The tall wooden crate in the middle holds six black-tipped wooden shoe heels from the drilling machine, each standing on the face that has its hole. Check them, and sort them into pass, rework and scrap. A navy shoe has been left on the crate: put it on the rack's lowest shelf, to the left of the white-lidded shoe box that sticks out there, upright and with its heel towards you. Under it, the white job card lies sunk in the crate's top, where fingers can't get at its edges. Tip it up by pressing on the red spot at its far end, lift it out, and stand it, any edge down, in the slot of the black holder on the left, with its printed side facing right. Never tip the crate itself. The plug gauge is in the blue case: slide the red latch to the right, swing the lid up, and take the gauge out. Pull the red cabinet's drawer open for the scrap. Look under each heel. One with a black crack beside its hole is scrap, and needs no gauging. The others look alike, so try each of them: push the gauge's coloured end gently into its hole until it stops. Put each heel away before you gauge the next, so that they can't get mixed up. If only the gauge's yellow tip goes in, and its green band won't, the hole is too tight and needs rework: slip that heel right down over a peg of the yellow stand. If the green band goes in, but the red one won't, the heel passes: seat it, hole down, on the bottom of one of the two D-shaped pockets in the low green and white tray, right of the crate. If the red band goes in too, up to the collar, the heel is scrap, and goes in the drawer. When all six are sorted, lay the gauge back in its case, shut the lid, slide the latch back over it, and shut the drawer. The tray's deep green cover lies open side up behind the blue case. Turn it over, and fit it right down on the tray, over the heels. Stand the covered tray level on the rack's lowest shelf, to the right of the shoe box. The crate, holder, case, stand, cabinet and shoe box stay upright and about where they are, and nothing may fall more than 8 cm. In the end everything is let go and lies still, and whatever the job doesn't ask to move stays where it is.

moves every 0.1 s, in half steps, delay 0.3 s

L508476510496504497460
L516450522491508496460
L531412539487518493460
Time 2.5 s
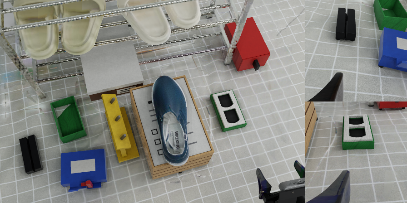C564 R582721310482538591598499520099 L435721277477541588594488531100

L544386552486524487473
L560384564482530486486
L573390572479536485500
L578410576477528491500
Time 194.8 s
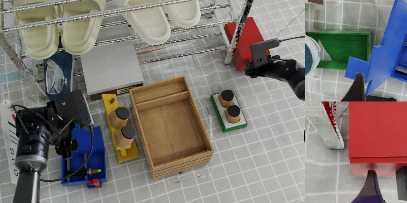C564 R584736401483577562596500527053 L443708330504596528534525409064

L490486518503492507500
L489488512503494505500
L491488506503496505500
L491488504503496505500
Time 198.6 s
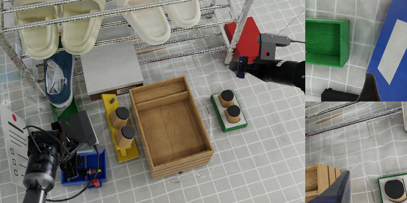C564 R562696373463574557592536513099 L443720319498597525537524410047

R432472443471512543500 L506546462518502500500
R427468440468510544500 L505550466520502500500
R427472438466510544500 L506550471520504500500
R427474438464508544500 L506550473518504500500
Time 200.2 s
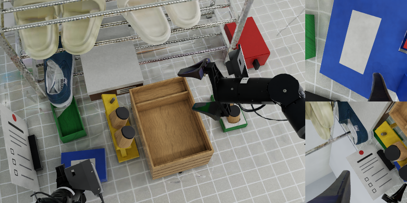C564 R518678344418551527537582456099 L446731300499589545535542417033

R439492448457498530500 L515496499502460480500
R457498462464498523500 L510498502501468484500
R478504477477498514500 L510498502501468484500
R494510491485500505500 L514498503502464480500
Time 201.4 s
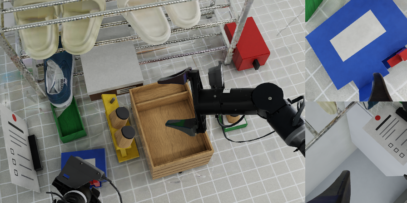C564 R504675334409538516518573434099 L454728299497589546588524460033

L516502503501454478500
L516502503501454478500
L516504503501454478500
L514504503501454478500
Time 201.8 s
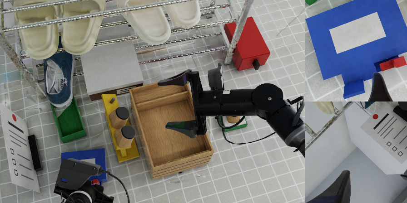C564 R505675334409538515518572433099 L456727299497588548597514482033

L510506502499470485500
L504506501499484494500
L500506502
L500506502
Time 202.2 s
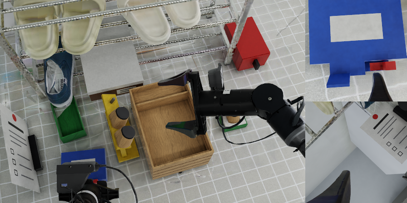C564 R505675334409538515518571432099 L459727299495588548600500510033

L500506500
L500506500
L500504500
hold
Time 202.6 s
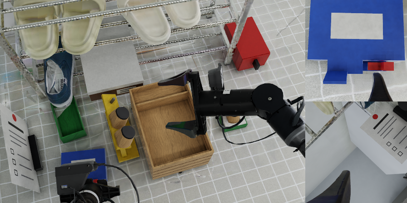C564 R505675334409538515518571432099 L459727299495588548599499512033

hold
hold
hold
L498516508
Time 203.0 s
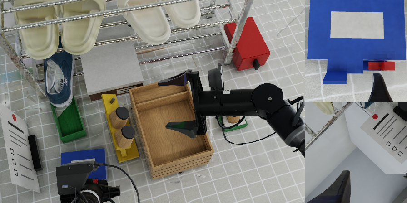C564 R505675334409538515518571432099 L459727299494588547599500511033

L495530515
L496544520
L496552520
L498538512
L497520505
L492508500500498498489
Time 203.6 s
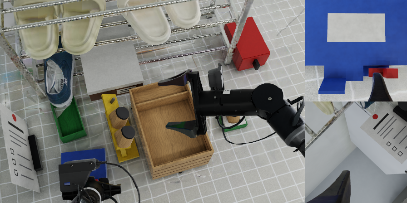C564 R505675334409538515518571432099 L459732302494588547599501511033

L486506497498498498489
L477506495498500500495
L471506492
L469506491
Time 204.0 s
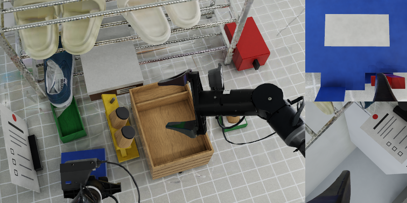C564 R505675334409538515518571432099 L458734303494588547599501511023

L467504491
L477502493
L489500494
L501486494
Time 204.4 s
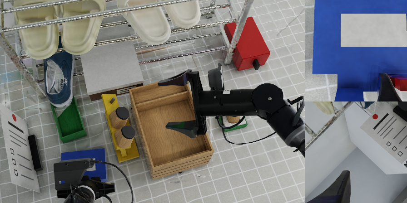C564 R505675334409538515518571432099 L454735303493589546599502511023

L508472491
L495460515506492499540
L483452543510484500540
L483462543511484498540
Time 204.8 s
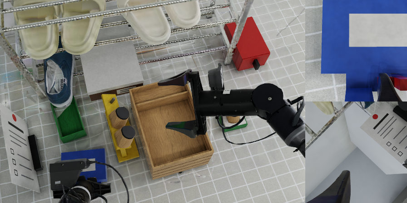C564 R505675334409538515518571432099 L452734302494589546599502511023

L475478552510482500540
L465490560510480502530
L458492575512476502513
L458494583514478501500
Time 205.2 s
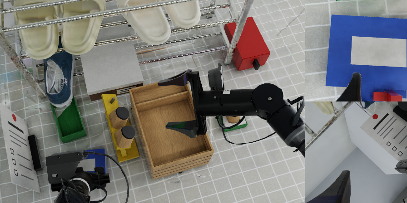C564 R505675334409538515518571432099 L451728309491586550599501517087

L461496588515480499500
L465498580515482499500
L474498558512488501500
L480506547508492500500
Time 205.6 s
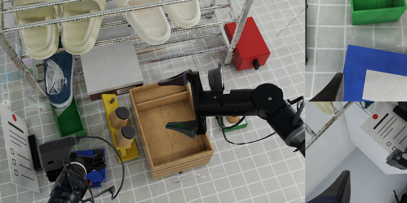C564 R505675334409538515518571432099 L444728321482584552596502529099

L485512542506496499500
L487514540505498497500
L491512535
L492508529
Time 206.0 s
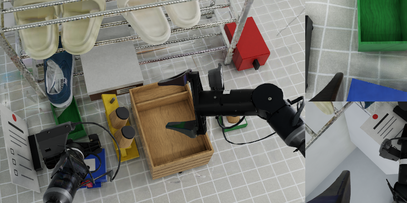C564 R505675334409538515518571432099 L441730329478582553594502535099

L493506523
L492504521
L492504521504498499500
L492504521
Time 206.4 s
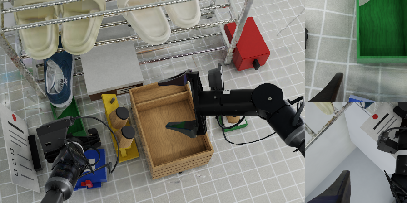C564 R505675334409538515518571432099 L440733334479582553594501535099

L494502519
L495500513
L496496509
L496496507
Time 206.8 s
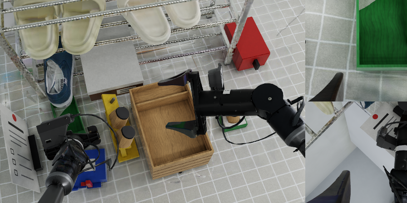C564 R505675334409538515518571432099 L439734336478582553593502536099

L497494505
L497496505
L497496505
L497496504
L498496502
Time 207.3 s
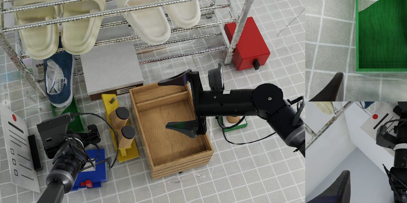C564 R505675334409538515518571432099 L439735337478582553593501536099

hold
hold
hold
hold
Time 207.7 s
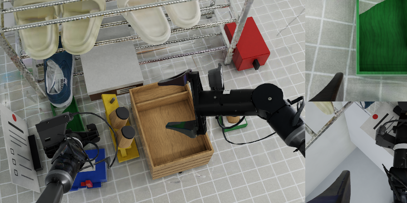C564 R505675334409538515518571432099 L438734337479581554593500536099

L499508506
L496516511
L492530521
L490542529
L487548532
L487550532
L491534523
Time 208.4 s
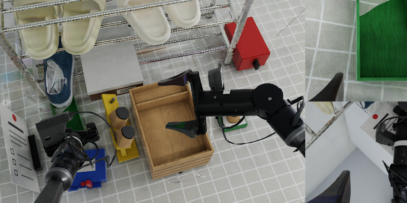C564 R505675334409538515518571432099 L437737339479581555593500536099

L496518511
L499506504
hold
L500504502500500500492
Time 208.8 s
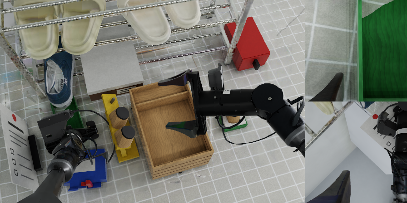C564 R505675334409538515518571432099 L436744344479581555594500535099

L500504500500498500492
L500502500500500500485
L500502500498500500485
L500502500498500500485
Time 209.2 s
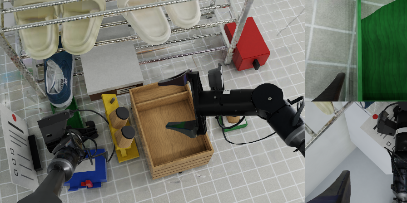C564 R505675334409538515518571432099 L436744344479581555593500536094

L500502498498500500485
L498502498500498500485
L498502498500498500492
L498502498500498500492
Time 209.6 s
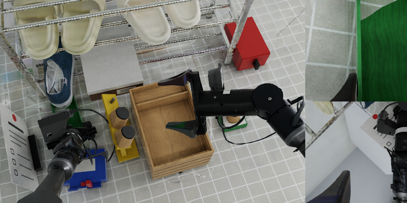C564 R505675334409538515518571432099 L436744344479581555594500535076

L501488494492500498492
L502474490484500497490
L506456481473500492490
L510442470463496490490
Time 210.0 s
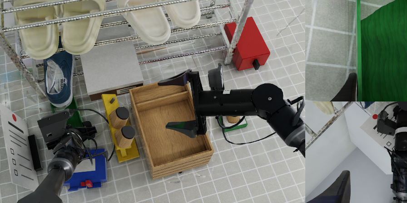C564 R505675334409538515518571432099 L436744345479581555594500535076

L518438453459500483490
L525440438457502479490
L531444429473504482490
L534448423486504487490
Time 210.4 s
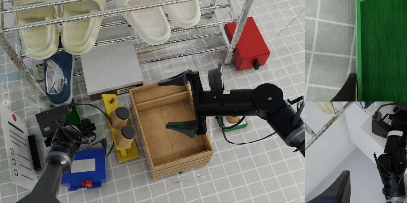C564 R505675334409538515518571432099 L437738341482591537593503538076

L530456437498502491490
L514436452510496482490
L507414465518492471490
L505392475524488462490
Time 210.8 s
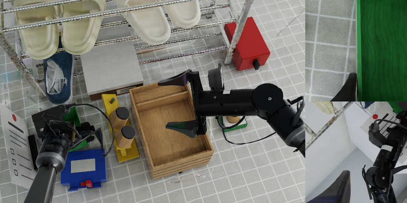C564 R505675334409538515518571432099 L440730331490596527593500537076

L504386480525486458490
L519388486523486458490
L530388492523486458490
L551392499520484455490
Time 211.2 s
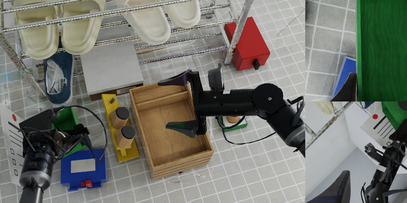C564 R505675334409538515518571432099 L441718326503594535589482542076

L567396502516482454490
L577404502512480451490
L579410502510480451490
L583418503506480450490
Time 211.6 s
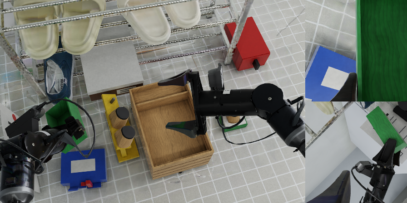C564 R505675334409538515518571432099 L447700325522586546576455547076

L583422503504482450490
L583428503502482449490
L582432501502484449490
L582438501500484449490
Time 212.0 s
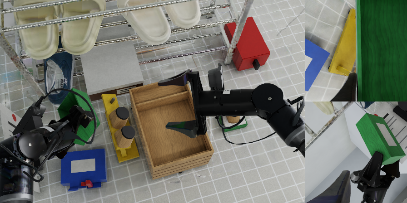C564 R505675334409538515518571432099 L459689327536577553554437555076

L579440504500482449490
L578446506499482449490
L574454505499484449490
L553468503499488465490
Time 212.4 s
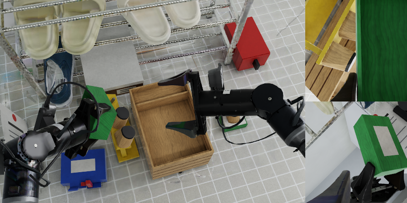C564 R505675334409538515518571432099 L470682327549568555533428560076

L547476502497490467490
L543480501496490469490
L545480501496490469490
L533482499499494477490
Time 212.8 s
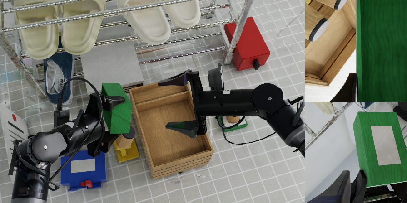C564 R505675334409538515518571432099 L481677329559556558509424564076

L527484499498494479490
L525486499498496481490
L525488497498496481490
L525490497497496483490
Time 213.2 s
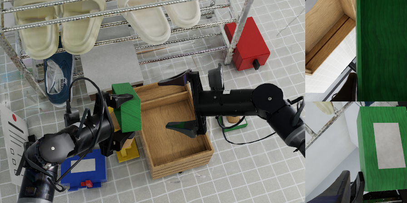C564 R505675334409538515518571432099 L486675330564550559497426567076

L525490499497496483490
L523490499497496485490
L520490500499496485490
L515494499498496489490
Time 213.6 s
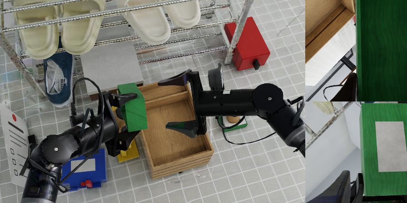C564 R505675334409538515518571432099 L490674330566546559489428568076

L511496498499498494490
L507496497
L505496497
L504496499
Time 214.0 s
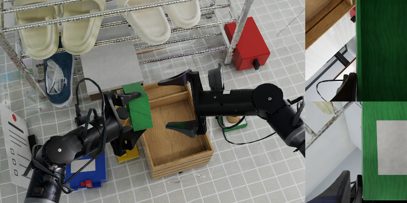C564 R505675334409538515518571432099 L492674330568543560485429569076

L504496499
L504496499
hold
hold
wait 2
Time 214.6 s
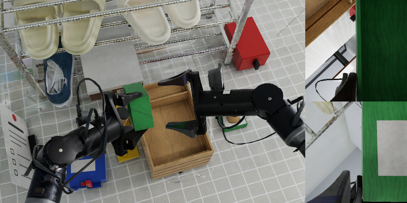C564 R505675334409538515518571432099 L492674330568542560484429569076

R483508505
R465518509498500502500
R444526513
R431526516
R431520516
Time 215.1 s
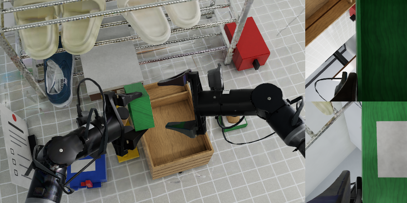C564 R503677334409538514519570432099 L492674330568542560484429569076

R434514515
R457504511504502503492
R478496508504504503492
R493490505504502503485
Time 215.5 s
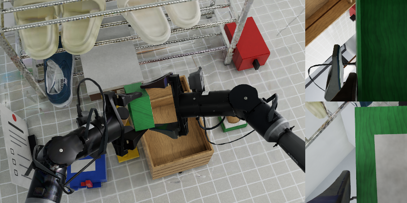C564 R492683335409538513520569431099 L492674330568542560484429569076

R495490503502502502485
R496490501502500502485
R496492499502500502485
R498494498502500500485
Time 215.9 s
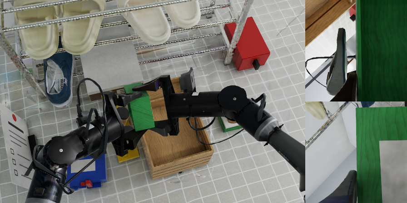C564 R489684336409538514518570431083 L493674330568542560484429569076

R498496500502500500492
R498496500500500500492
R500496500500500500492 L498498500502500500525
L498498500500500500525
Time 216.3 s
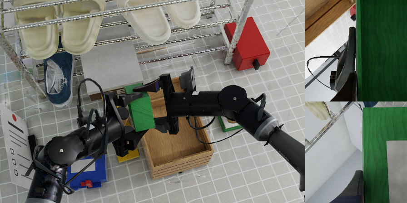C564 R489683337409537515517570431075 L493674330568543560484429569076

L498500500500500500516
L500504502
hold
hold
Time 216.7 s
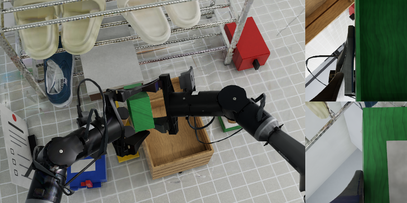C564 R489683336408537515517570431075 L493673329568542560483429569099

hold
L488496491
L475490483
L458480465
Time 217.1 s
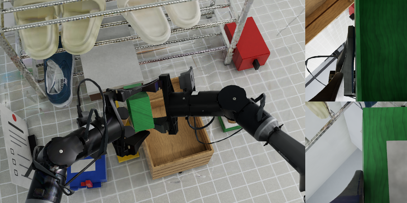C564 R489683336408537515517570431075 L493673329568542560483429568099

L449472449
L462482455
R518492500 L463484451
R539486500 L455484450
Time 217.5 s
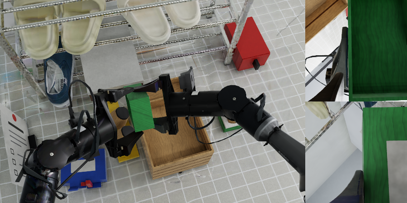C564 R489683336408537515517570431075 L488670327567541562482428567099

R537488498 L464488458
R554488497510498492490 L483496472
R570490498516494483490 L497502485
R564492499516494483490 L502504492
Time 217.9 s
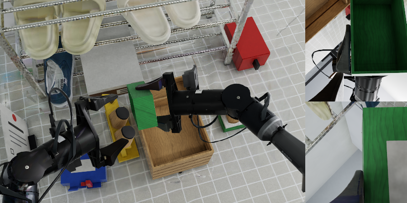C564 R492681338409537516517571431075 L480665321567541562482428567099

R558498506521492478490 L501504494
R553500511526492473490 L501504494
R557502518531490468490 L501504494
R561502521534488466490 L503504495
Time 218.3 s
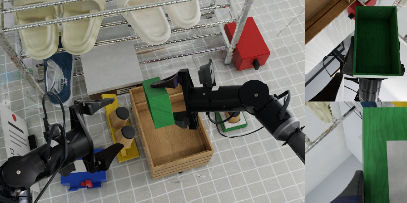C564 R502680339412543517525575438075 L479665319568541561483429568099

R561506521534486464490 L501504496
R561508521534486464490
R561510521534486464490
R561512523534486464490
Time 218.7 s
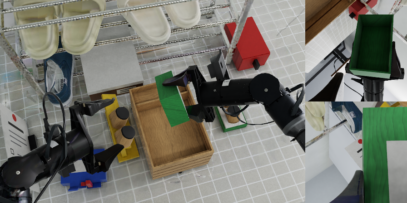C564 R512681342419556520542578453075 L479665318568542560483429568099

R561514523534484462490
R561514523533484462490
R563518523533484462490
R563520523531484461490
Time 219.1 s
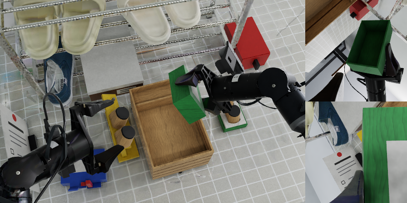C564 R521683346430566525560574470075 L479665318568542560483429569099

R562522525531484459490
R562524525529484459490
R562524525529482459490
R564526526527482459490
